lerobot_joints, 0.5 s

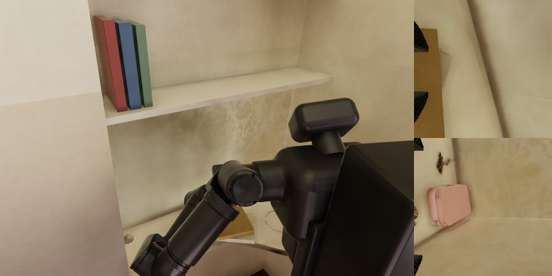R joints 73 -7 -6 -149 -8 -3 5, 262 -225 192, 95 13 -28, 13 -99 -2, 105. L joints 19 44 -5 -145 86 48 68, 342 217 118, 64 2 -77, 4 -100 0, 43. Camera -509 377 914, 87 -12 -48, -14 -99 0
{"right_j1.pos": 72.9, "right_j2.pos": -6.8, "right_j3.pos": -6.5, "right_j4.pos": -148.6, "right_j5.pos": -8.3, "right_j6.pos": -3.0, "right_j7.pos": 5.4, "right_grip.pos": 100, "left_j1.pos": 18.9, "left_j2.pos": 43.6, "left_j3.pos": -4.6, "left_j4.pos": -144.9, "left_j5.pos": 86.2, "left_j6.pos": 47.6, "left_j7.pos": 68.4, "left_grip.pos": 41}

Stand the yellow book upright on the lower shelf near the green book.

{"right_j1.pos": 72.9, "right_j2.pos": -6.8, "right_j3.pos": -6.5, "right_j4.pos": -148.6, "right_j5.pos": -8.3, "right_j6.pos": -3.0, "right_j7.pos": 5.4, "right_grip.pos": 100, "left_j1.pos": 6.4, "left_j2.pos": 37.3, "left_j3.pos": -13.4, "left_j4.pos": -135.2, "left_j5.pos": 85.2, "left_j6.pos": 49.8, "left_j7.pos": 72.1, "left_grip.pos": 41}
